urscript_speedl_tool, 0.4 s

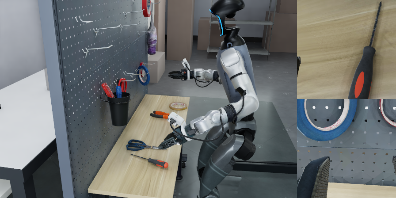R 125 462 1581, -99 4 10, 10 1 99, 45. L 57 557 970, -82 54 18, 31 16 94, 82. Camera 664, 0 36 93, 100 0 0

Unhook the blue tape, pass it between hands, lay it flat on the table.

speedl(in_tool([0.032, -0.017, -0.005, -0.03, 0.17, 0.01]), a=5) # right
rq_move(115) # right
speedl(in_tool([0.000, 0.000, 0.000, 0.00, 0.00, 0.00]), a=5) # left
rq_move(0) # left
